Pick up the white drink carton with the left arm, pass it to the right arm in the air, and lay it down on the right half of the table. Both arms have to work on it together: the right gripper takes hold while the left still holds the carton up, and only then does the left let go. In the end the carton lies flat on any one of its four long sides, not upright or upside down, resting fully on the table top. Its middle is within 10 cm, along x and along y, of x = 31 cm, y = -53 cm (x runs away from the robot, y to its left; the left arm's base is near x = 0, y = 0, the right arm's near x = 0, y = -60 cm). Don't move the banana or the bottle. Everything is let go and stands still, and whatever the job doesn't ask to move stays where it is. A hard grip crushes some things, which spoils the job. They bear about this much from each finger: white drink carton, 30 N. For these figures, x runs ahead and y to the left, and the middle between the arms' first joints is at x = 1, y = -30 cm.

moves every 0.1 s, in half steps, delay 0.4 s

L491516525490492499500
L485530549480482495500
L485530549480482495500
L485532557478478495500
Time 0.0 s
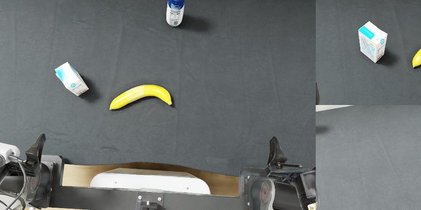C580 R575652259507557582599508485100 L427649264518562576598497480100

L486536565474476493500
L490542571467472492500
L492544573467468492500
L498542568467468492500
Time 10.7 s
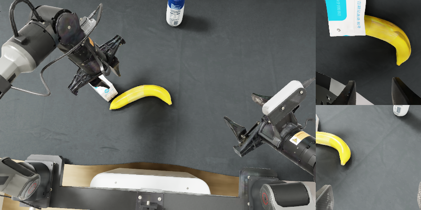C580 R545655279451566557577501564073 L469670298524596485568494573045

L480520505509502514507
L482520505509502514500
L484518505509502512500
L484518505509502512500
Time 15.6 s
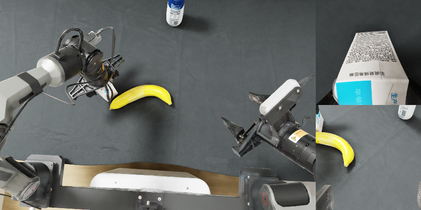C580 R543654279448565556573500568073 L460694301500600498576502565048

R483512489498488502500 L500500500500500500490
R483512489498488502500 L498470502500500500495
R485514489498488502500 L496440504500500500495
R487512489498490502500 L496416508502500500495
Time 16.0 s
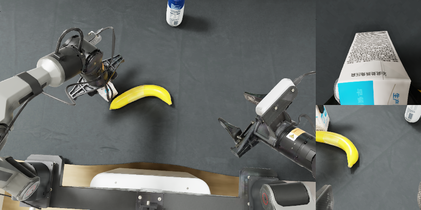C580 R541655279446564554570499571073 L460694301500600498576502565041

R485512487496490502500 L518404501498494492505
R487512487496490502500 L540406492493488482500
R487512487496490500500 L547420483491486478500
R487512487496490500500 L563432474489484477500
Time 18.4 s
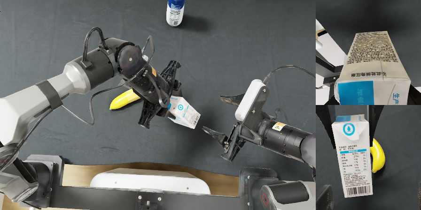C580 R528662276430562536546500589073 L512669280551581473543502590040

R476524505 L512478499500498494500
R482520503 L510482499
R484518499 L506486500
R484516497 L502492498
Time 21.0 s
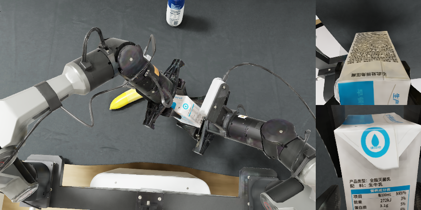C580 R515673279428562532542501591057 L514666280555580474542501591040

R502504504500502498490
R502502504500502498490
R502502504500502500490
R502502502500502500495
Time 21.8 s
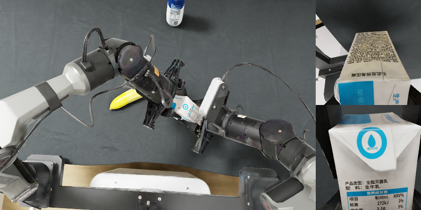C580 R515673279429562533542500591041 L514666279554580473542501591040

hold
L500498502500500500540
L498498502500500500540
L478480507504500500540
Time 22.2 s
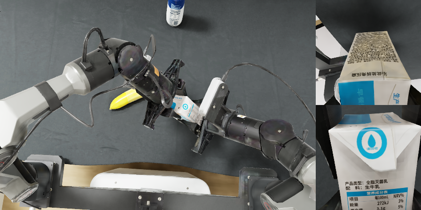C580 R515673279429562533543500590041 L514666279554580474542501591040

R492488500 L457468514506502502526
R492488500 L451464515506504502513
R513494511496496492500 L439466513514510503500
R535498522491496480500 L433464514522512503500
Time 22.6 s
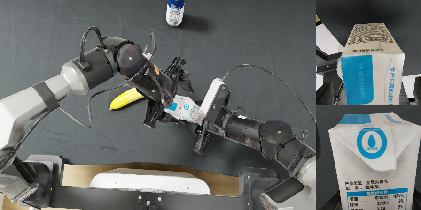C580 R517675279431564534544500590041 L514663280556579475542499591080

R544504526489498477500 L439468513524514503500
R552512527486500473500 L433472512526514503500
R556516527484500469500 L424476510526516503500
R552514527486500473500 L428482508524514503500
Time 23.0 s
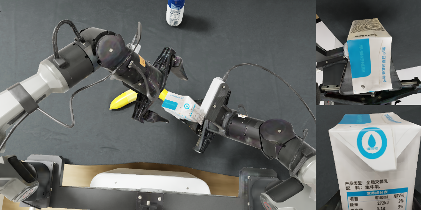C580 R518674281432566532543500590041 L507653284559578480542491590099

R562518533486500467500 L452498503514512505500
R570522538486500463500 L472514500506508508500
R554516529488502473500 L484524497500506508500
R558518533488502471500 L488524499498504508500
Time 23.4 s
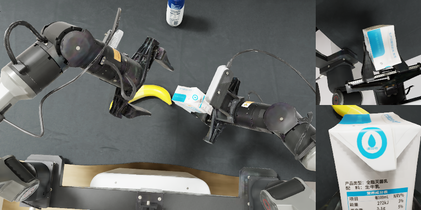C580 R526676285443578526542501591041 L497644286561578489546476585099

R562522537488500467500 L488522499498504508500
R548518531490500472500 L490522499498504508500
R556522533490502470500 L492520498498504506500
R562528537488502467500 L494516500
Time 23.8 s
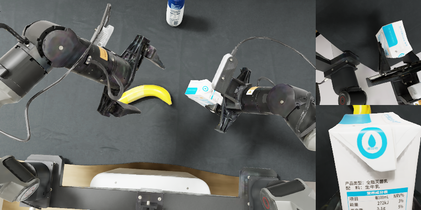C580 R535679289456588519542502591041 L495643286561579490548474584099

R548522531493502474500 L496512500
R552528533492502470500 L500508500
R556536535490502467500
R546528527492500472500
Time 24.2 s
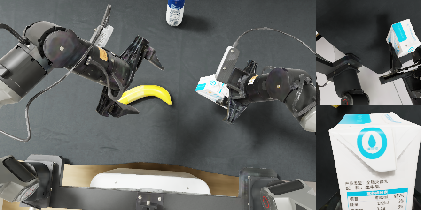C580 R544683293473596509541503591041 L494645286559580489550474583099

R544540528493500474500
R542548526493500476500
R538548526495500480500
R527546520499500486500
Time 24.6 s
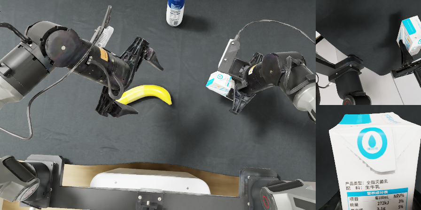C580 R552688298487599504542502591041 L494646286559580489550475583099

R517542517504500494500
R509540516
R507536512
R506532508
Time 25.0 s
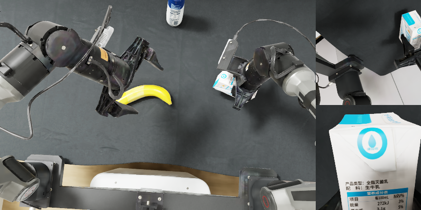C580 R558696299500600496542504591041 L494646286558580489550475583099

R506526508
R504524508
R504522506
R504522506
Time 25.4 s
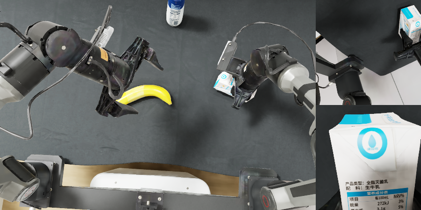C580 R559702301500600497543503590041 L494646286558580489550475583099

R504520506
R504514506
R504510504
R504510504
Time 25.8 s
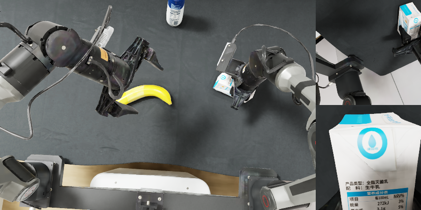C580 R559705301500600497543502590041 L494646286558580489550475583099

R504510504
R504510504
R504510504
R504508504
R504506502
R504506502
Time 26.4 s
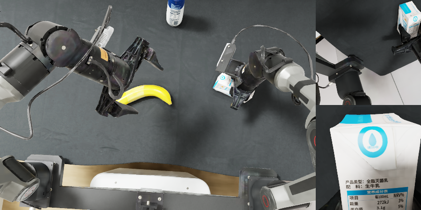C580 R559706301500600498543502590041 L494646286558580489550475583099

R504506502
R504504502
R504504502
R504506502
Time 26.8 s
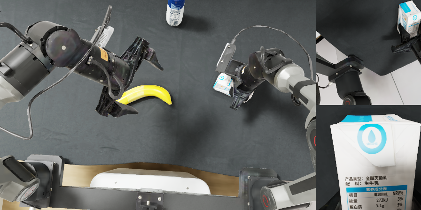C580 R559706301500600498543501590040 L494646286558580489550475583099

R504504504
R504504502
R504504502
R504504502
R504504502500498500540
R504502502500498500540
R504464500500498498540
R500424494498500500527
R498384496498500500514
R496358496
R494396492
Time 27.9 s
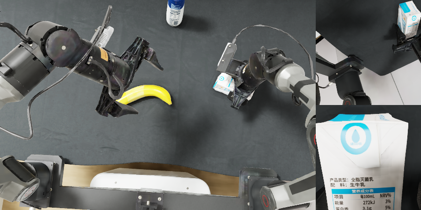C580 R560706303500600500543500590086 L494646286558580489550475583099

R493442488
R491478486
R489488491
R488488495
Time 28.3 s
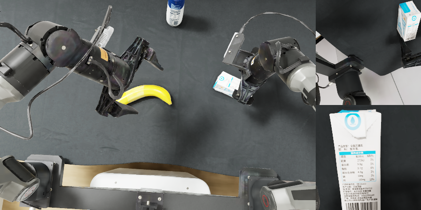C580 R561691304501600501543498590099 L494646286558580489550475583099

R488488495
R490488495
R494490496
R496494498
hold
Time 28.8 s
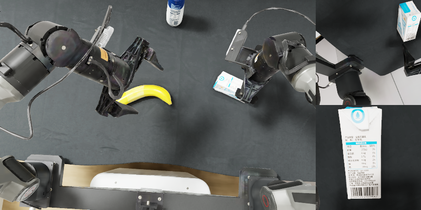C580 R561687303502600500543499590099 L494646286558580489550475583099

hold
hold
hold
hold
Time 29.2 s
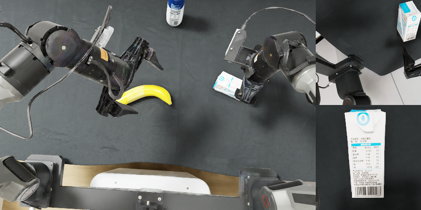C580 R560686302501600499542500591099 L494646286558580489550475583099

hold
hold
hold
hold
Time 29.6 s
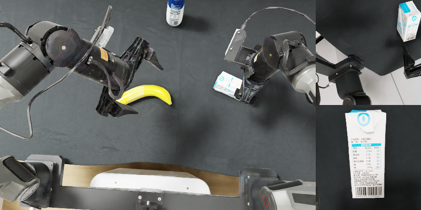C580 R560686302501600499542500591099 L494646286558580489550475583099

hold
hold
hold
hold
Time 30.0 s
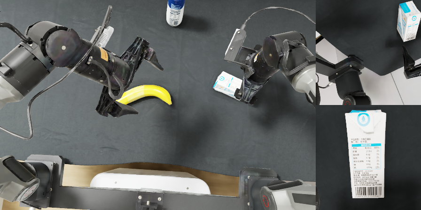C580 R560686302501600499542500591099 L494646286558580489550475583099

hold
hold
hold
hold
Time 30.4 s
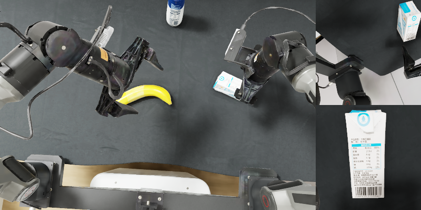C580 R560686302501600499542500591099 L494646286558580489550475583099

done
